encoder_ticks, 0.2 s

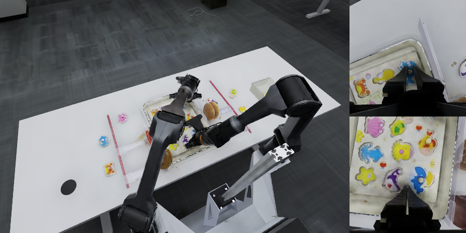R joints 68 108 -45 -49 28 102, 199 -31 24, 35 3 -93, 12 -99 1, 0. L joints -45 145 -127 13 58 -33, 432 -81 25, 34 -4 -94, -35 -93 -9, 18. Camera -97 217 748, 52 -24 -82, -43 -90 0
2825,3274,1534,1495,2372,3214,0,1531,3699,602,2198,2713,1672,18

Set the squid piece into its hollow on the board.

2824,3280,1529,1516,2372,3196,0,1532,3691,592,2195,2728,1676,18
